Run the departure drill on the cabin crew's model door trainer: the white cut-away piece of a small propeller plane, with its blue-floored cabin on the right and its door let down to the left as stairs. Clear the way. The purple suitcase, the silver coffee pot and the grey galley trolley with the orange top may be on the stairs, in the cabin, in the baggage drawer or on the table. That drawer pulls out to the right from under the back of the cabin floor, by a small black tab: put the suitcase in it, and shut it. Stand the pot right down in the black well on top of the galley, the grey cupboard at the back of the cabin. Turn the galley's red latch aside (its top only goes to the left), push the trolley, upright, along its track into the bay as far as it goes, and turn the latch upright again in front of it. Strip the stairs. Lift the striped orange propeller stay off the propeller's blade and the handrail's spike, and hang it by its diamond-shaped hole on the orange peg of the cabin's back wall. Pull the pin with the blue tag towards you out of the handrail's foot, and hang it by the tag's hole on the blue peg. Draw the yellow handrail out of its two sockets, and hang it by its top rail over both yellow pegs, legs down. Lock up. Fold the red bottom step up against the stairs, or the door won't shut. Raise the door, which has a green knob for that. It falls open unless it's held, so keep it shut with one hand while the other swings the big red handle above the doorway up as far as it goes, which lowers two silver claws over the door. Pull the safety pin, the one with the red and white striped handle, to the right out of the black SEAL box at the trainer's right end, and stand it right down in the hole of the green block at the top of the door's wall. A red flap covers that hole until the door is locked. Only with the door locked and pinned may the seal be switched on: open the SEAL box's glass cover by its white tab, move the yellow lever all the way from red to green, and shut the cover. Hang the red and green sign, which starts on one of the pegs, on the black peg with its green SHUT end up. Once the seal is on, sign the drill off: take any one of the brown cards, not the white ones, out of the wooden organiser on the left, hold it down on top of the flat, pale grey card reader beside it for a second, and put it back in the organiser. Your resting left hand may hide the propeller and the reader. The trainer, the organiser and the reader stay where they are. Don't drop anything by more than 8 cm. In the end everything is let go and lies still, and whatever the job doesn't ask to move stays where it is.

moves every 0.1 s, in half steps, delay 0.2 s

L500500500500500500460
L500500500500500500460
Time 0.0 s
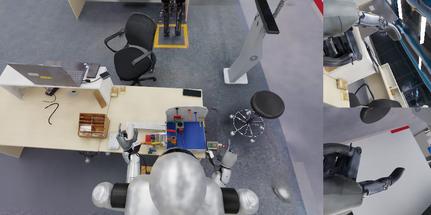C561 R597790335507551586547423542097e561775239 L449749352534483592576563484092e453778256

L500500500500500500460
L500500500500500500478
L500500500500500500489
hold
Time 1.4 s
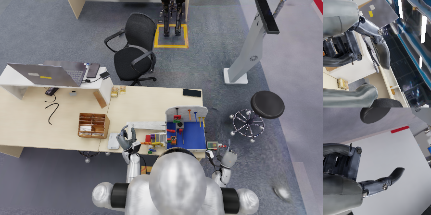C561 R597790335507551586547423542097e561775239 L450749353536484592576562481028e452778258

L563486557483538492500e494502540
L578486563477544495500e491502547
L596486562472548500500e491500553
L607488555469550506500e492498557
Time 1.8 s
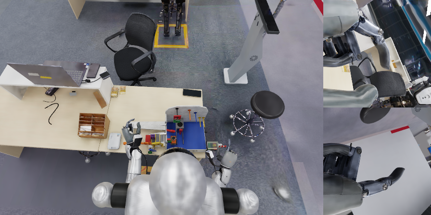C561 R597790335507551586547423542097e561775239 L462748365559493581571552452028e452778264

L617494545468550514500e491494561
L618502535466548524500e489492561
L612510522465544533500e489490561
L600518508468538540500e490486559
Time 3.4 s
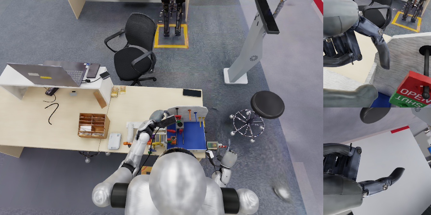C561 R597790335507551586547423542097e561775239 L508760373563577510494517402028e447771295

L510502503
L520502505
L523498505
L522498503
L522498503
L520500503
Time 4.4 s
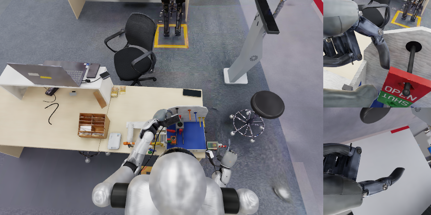C561 R597790335507551586547423542097e561775239 L514761374563577510494517402028e450770296

L510502501
L510502499
L510504499
L510504499
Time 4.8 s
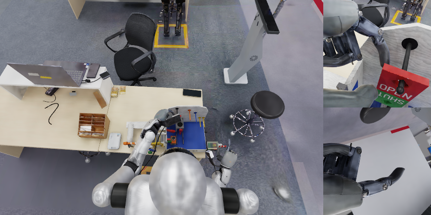C561 R597790335507551586547423542097e561775239 L516762375563577510494517402028e451769296

L508504501
L508502501
L510502499
L510502499
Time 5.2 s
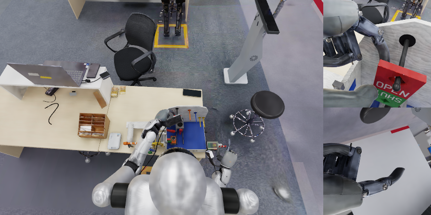C561 R597790335507551586547423542097e561775239 L517764375563577510494517402028e452769296

L508502501
L506502501
L506500501502498500487
L506498501502498500487
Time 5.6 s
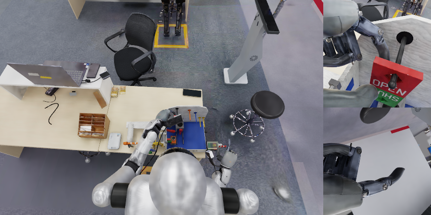C561 R597790335507551586547423542097e561775239 L518764375563577510494517402028e452769296

L506498501500500500481e493496509
L504498503500500500487e490496511
hold
hold
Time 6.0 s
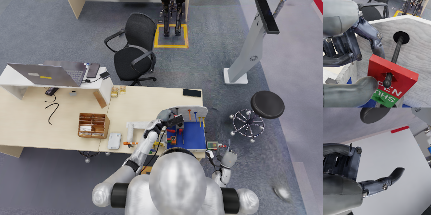C561 R597790335507551586547423542097e561775239 L519764376563577511495518402007e452769297

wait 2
L501494490
L501490482
L502494472
L500498470
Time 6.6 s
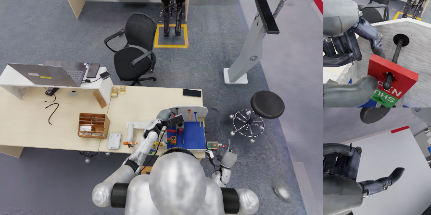C561 R597790335507551586547423542097e561775239 L519763374562577511495518402006e451769297

L500500472
L501500478
L493464475515502494497
L484428471530502490497
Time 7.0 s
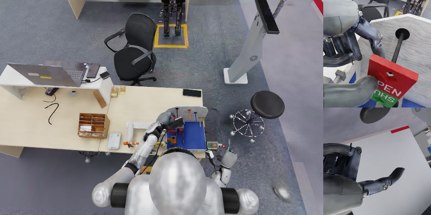C561 R597790335507551586547423542097e561775239 L519762369563577511495518402006e451771293

L488450482521500493497
L497488494
hold
hold
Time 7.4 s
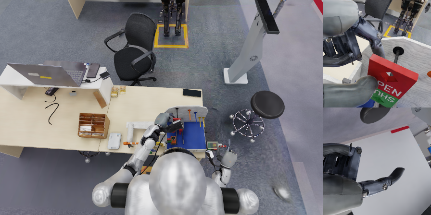C561 R597790335507551586547423542097e561775239 L517753366566572521496531405006e449772291

hold
L503496496499502496497e500500498
L514486488499506482497e499502496
L523472479497510463497e495504491
L524466473493512451497e494506487
L515462476490510440497e492508483
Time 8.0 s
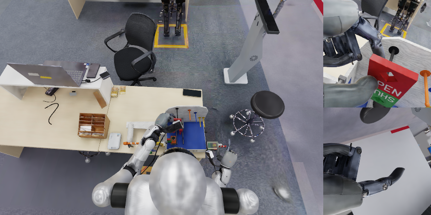C561 R597790335507551586547423542097e561775239 L520749363577562517496531405006e448773290

L504462482487506434497e493508481
L489470490481500435497e491508481
L476480499478494438497e491508481
L467492505479488447497e490508482
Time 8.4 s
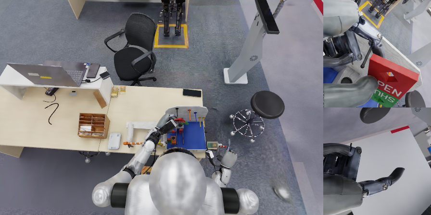C561 R597790335507551586547423542097e561775239 L520741360597521510505522402006e447774287

L466506511480488457497e492506485
L472512510482490467497e496504487
L483510508488492482497e497502492
L494506503495496493497e498502498
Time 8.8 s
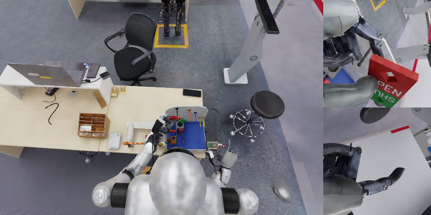C561 R597790335507551586547423542097e561775239 L513740362598488518518503402006e445776284

hold
hold
hold
hold
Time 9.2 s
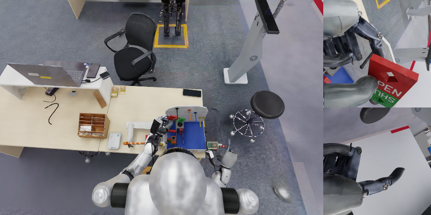C561 R597790335507551586547423542097e561775239 L513741362597486519520501402006e445776284

R510454512495496509475
R521410525490494517475
R525384526492494517470
R525386526491492519482e560512490
R526384528491492519472e585520502
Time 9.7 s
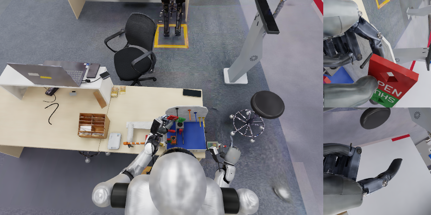C561 R600776339498558582553432549061e563775239 L513741362597486519520501402006e445776284

R526386528490490513481
R516426518497494506493
R505466507e525504512
Re513500496
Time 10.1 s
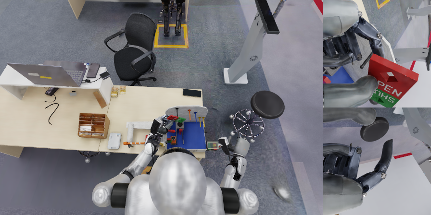C561 R604756344487561578559441556031e573778240 L513741362597486519520501402006e445776284

hold
hold
hold
R495502503502498502500e500500500
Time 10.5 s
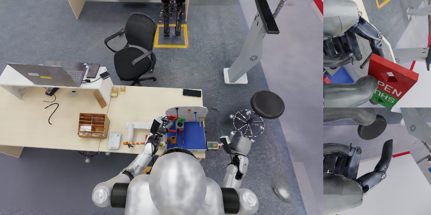C561 R605756344487561578558441556031e575778241 L513741362597486519520501402006e445776284

R482504510503492508500e499500504
R465508517504486517500e499502510
R446508527505478523500e496502514
R431508533508472529500e495502520
R418504535511466536500e493502523
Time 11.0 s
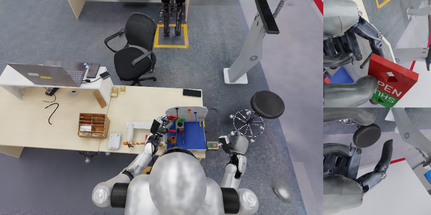C561 R596758348469555577559447561031e574778243 L513741362597486519520501402006e445776284

R408502534510464542500e492502525
R399498530512462546500e490502527
R393492527511460550500e490502529
R394488523511458554500e489502533
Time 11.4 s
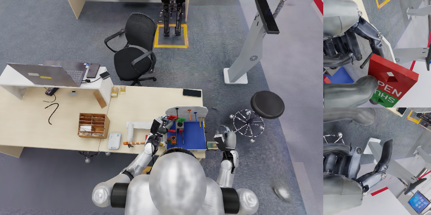C561 R579758353439537570556458572031e573779247 L513741362597486519520501402006e445776284

R398484520510458556500e489500535
R403484517508460556500e489500535
R407482513504462555500e489498533
R414484510502464555500e489498533
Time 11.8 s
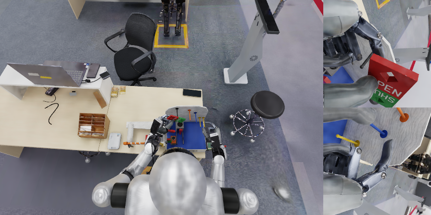C561 R555755357411497545544476587031e571779254 L513741362597486519520501402006e445776284

R422486507501468553500e489498533
R430492508497472548500e490496531
R438496508496474546500e490496529
R446500509492476541500e492496527
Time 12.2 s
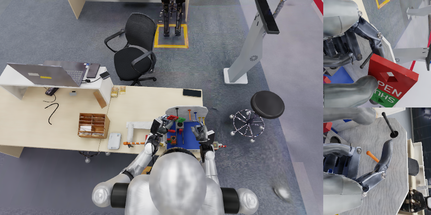C561 R541753358409466526531489594031e569778259 L513741362597486519520501402006e445776284

R454502508491480537500e492496525
R461504507492484531500e493496521
R467506507492488525500e493496519
R475506507493492519500e494496515
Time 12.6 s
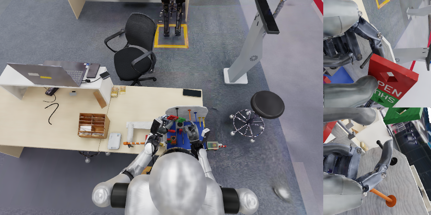C561 R532754359419443516518502598031e568778263 L513741362597486519520501402006e445776284

R481506505494494513500e496498512
R487504504497496508500e497498508
R495500503e497498504
hold
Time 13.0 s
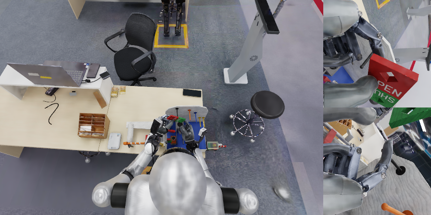C561 R528755360425436515513508599031e567777265 L513741362597486519520501402006e445776284

hold
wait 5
R490476501
R479454503
R467450503502502502500
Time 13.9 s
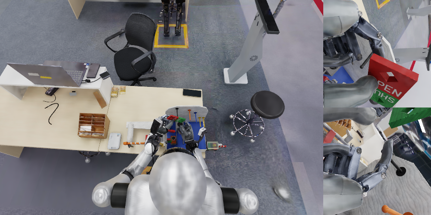C561 R527754360425436515513508599031e566777266 L513741362597486519520501402006e445776284

R459462504e498494526
R473476504502500502484e518498529
R497490506502500498484
R505500507500500498478
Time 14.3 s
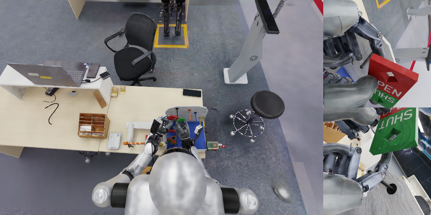C561 R520746361426434515513508599024e564776268 L513741362597486519520501402006e445776284

R499500504500500500486
Re516500512
Re517502510
hold
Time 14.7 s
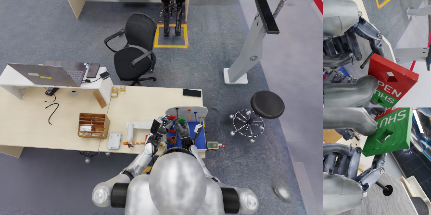C561 R521746362426434516514508599005e566776271 L513741362597486519520501402006e445776283

hold
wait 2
L502500498500500502526
L500500498500500502526
L500498500502500500517
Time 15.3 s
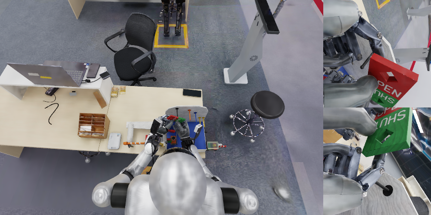C561 R521746362426435515514508599005e568776272 L513741362597487519520501402016e445776283

L500500500500500500505
hold
hold
hold
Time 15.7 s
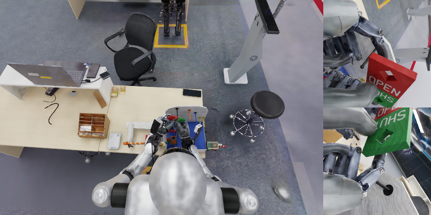C561 R521746362426435515514508599005e568776272 L513741362597487519520501402024e445776283

L494504499500500500513
L490508497500500500513
L488512496500500500508
L488510498e477502503
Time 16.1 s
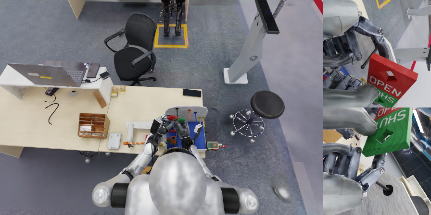C561 R521746362426435515514508599005e568776272 L512742361597487519520501402034e443776283

L488510498e477500505
L490506497
L492504497
L494506497500500500513
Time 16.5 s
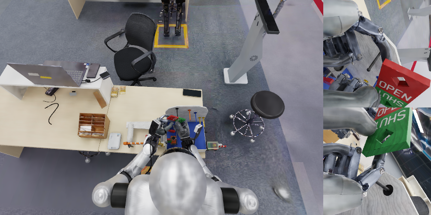C561 R521746362426435515514508599005e568776272 L510743361597487519520501402034e441777283

L494506499500500500513
L492506499500500500508
L492506499
L492506499
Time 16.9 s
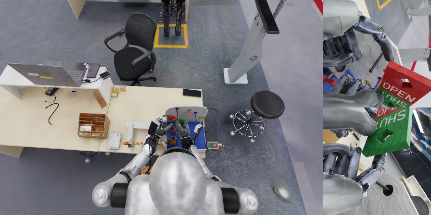C561 R521746362426435515514508599005e568776272 L509744361597487519519501402045e440777283

L492506499
L492506499
L492506497
L492504497
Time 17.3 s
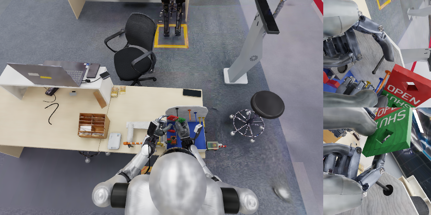C561 R521746362426435515514508599005e568776272 L508745360597487519519501402045e438777282

L492506499
L492506499
L494504499
hold
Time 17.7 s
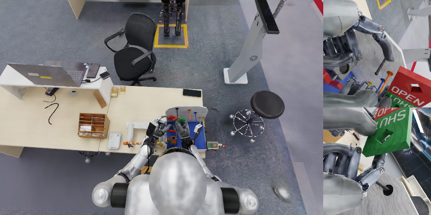C561 R521746362426435515514508599005e568776272 L506746360597487519519501402045e437777281

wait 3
L498494502508502503500e493498507
L495474503526508514500e475490531
L491450507548514529500e451478560
L483434508569520542500e430462583
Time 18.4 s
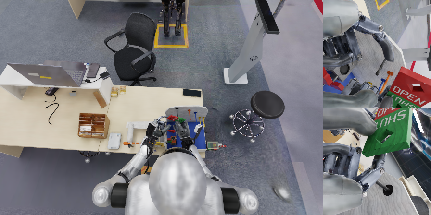C561 R521746362426435515514508599005e568776272 L506743360599492513514515402045e432775286

L475430507579524554500e414442597
L458436508584526564500e401420599
L440446512581526572500e394400590
L418456521572520575500e395386574
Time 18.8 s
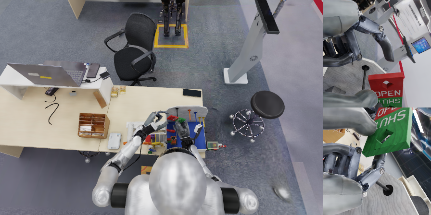C561 R521746362426435515514508599005e568776272 L500731360596529499480564426045e416762301

L401458527560514573500e402382553
L393460529547506567500e413388532
L395460526535500555500e429402514
L412464520522496542500e447424503
